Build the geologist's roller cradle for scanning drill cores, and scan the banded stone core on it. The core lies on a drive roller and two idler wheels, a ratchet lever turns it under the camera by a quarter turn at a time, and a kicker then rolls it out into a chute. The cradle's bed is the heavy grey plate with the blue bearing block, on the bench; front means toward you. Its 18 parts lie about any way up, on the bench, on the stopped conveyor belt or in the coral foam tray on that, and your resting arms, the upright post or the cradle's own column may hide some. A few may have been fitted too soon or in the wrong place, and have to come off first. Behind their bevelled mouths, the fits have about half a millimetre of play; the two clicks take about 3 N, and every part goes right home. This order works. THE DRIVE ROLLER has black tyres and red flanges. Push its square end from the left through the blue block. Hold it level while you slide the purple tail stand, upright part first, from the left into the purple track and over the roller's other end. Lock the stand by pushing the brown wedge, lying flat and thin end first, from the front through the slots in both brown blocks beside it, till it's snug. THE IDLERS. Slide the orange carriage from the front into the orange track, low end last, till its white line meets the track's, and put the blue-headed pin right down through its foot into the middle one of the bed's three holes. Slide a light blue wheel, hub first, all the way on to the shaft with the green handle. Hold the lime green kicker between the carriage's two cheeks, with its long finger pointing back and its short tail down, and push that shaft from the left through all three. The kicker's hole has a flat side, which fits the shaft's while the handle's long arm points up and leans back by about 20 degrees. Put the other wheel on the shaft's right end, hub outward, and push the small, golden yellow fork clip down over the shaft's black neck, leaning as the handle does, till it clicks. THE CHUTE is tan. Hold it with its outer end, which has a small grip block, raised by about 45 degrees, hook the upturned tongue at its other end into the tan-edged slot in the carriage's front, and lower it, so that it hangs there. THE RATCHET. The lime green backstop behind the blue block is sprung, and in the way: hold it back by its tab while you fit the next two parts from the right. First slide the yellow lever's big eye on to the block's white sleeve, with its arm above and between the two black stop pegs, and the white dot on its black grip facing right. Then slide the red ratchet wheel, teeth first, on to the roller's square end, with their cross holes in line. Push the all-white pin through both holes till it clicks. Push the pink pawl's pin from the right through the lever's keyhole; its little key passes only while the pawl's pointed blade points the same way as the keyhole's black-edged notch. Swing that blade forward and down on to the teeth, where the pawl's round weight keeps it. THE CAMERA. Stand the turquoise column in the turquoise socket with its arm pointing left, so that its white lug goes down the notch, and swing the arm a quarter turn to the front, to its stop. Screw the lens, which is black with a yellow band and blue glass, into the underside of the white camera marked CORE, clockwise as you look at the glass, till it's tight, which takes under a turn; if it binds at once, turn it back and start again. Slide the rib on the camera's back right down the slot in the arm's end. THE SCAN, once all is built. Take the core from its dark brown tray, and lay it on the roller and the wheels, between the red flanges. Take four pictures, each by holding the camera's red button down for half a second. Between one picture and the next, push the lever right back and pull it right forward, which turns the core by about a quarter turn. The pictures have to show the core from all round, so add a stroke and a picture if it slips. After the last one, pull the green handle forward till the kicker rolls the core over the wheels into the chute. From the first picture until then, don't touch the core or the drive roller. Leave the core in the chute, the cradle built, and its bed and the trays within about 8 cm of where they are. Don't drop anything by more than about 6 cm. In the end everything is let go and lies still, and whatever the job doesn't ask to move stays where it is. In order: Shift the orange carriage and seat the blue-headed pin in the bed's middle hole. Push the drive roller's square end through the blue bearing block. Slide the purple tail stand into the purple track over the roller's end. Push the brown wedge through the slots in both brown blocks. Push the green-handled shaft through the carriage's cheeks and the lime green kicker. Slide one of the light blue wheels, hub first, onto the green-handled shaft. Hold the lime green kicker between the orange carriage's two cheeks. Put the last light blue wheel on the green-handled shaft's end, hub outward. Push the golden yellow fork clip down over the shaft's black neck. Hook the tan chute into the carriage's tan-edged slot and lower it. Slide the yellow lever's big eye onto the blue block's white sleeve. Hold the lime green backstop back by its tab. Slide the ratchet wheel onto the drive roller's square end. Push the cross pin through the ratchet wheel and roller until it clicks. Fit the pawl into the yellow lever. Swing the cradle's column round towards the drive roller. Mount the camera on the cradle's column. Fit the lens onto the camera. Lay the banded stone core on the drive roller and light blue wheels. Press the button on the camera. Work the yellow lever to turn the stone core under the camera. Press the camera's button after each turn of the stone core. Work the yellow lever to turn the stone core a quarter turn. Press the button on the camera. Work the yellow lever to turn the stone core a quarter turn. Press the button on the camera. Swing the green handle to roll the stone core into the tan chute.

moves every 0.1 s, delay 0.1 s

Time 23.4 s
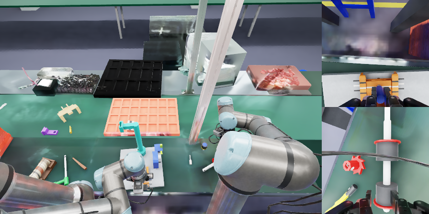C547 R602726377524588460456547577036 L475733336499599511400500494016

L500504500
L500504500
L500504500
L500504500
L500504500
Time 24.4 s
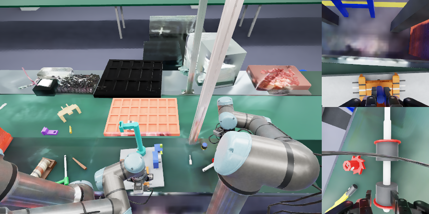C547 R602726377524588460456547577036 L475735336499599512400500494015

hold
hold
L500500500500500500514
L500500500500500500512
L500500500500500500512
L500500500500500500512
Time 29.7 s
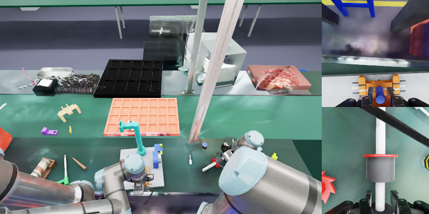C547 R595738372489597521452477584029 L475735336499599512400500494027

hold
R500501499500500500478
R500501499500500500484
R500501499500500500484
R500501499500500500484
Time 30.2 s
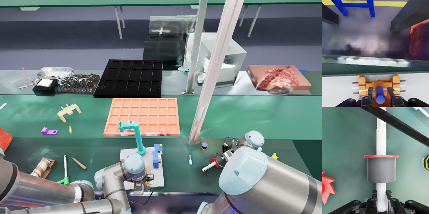C547 R595738372488597521452476584017 L475735336499599512400500494027

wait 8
R500495499 L500496500
R500489499 L500492499
R500483499 L500487499
R501477501 L500484499
R501480502 L500487499
R497481501500498499490 L498487499
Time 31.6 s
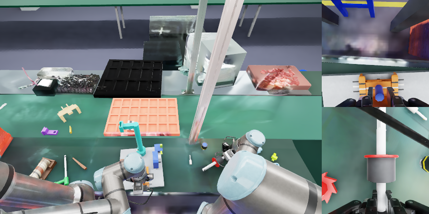C547 R595734372488597520452476584017 L475733335499599512400500494027

R492482500499496498490 L495487498
R488482500499493498490 L493487498500500501500
R485482499499492498490 L491486498
R484481499499491498490 L491486498501500502500
R487485500500493498490 L493489498
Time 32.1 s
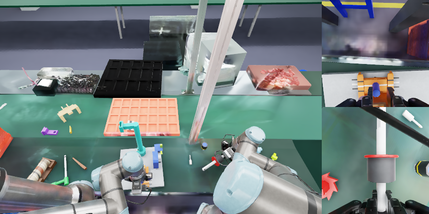C547 R592729371488598519447478582017 L473729335498599512400499494027

R485488500500492498490 L491489498501500502523
R483490500499491498490 L488489498501500502523
R481492499499489497490 L485489498501500503523
R479492499499488497490 L483488499501500503523
R478492498499488497490 L482488499501500503509
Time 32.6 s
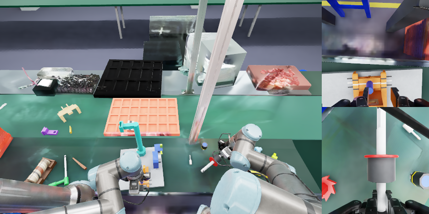C547 R586726370488598516438480576017 L469725334495599513400496494050

R481493499499490498490 L486490499
R481493499499490498490 L484491501501499502500
R481493499499490498490 L482493503501498502500
R480493499499489498490 L480494505501496503500
R479493499499488498490 L478494506501496503500
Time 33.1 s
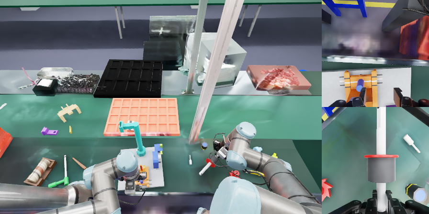C547 R580725369488598513430482569017 L464723334492599514401493492050

R478493499499488498490 L477495507501495503500
R480494499499489498490 L480495507500496503500
R480494499500489498490 L480496508500495502500
R480493499500489498490 L480496508500495502500
R479493499500489498490 L479497509500495502500
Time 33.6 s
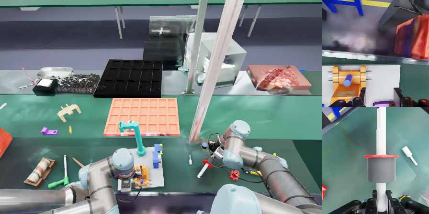C547 R574724368489599511423484561017 L458722335489598513401491488050

R478493499499488498490 L478497510500494502500
R478493499499488499490 L477497511500494502500
R480493499499489499490 L480497510500495502500
R480493499499489499490 L480498510500494502500
R480493499499489499490 L480499511500494502500
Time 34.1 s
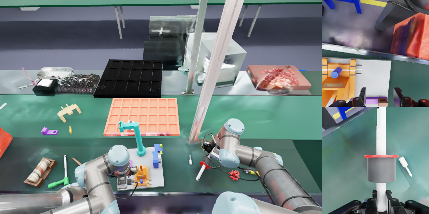C547 R568722367488599508415486551017 L451721338486598513402488482050

R479493499500489498490 L479499511500494502500
R479493499500489498490 L479499512500493502500
R478493499500488498490 L479499512500493502500
R480494499500489499490 L481499511501494501500
R480493499500489499490 L481499512501494501500
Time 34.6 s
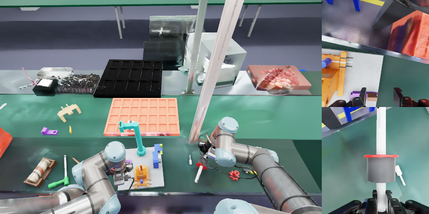C547 R562721366489599506410487542017 L445721341483598511404486475050

R479493499500489499490 L481499512501494501500
R479493499500489499490 L480499513500493501500
R478493499500488499490 L479499513500493502500
R478493499500488499490 L479499513500493502500
R480494499501489499490 L481499512500494501500
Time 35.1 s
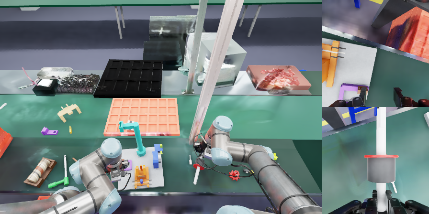C547 R555719365489599504406488530017 L438721345481598510406485468050

R479494499501489499490 L481499512501494501500
R479494499501489498490 L481499513501493501500
R478494499501489498490 L480499513501493502500
R478493499501488498490 L479499514501493502500
R478493499501488499490 L479499514500493502500
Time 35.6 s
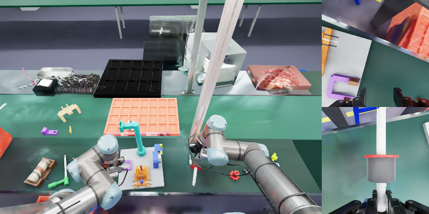C547 R549718364490599504402489519017 L432721348479597510409484462050

R480494500501489499490 L481499512500494501500
R480494500501489499490 L481499512500494501500
R479494500502489499490 L481499512501493501500
R479494499502489499490 L480499513501493502500
R478494499502488498490 L479499514501493502500
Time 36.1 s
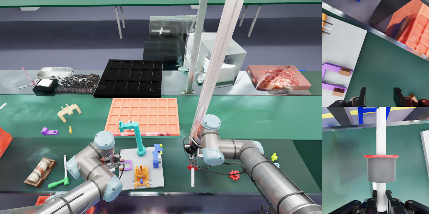C547 R543717364490599504401490509017 L427721351477597508412483456050

R478494499502488498490 L479499514501493502500
R479494500502489498490 L481499513501494502500
R479494500502489498490 L481499512501494502500
R479494500502489499490 L480500512501494502500
R479494500502489499490 L479500513501493502500
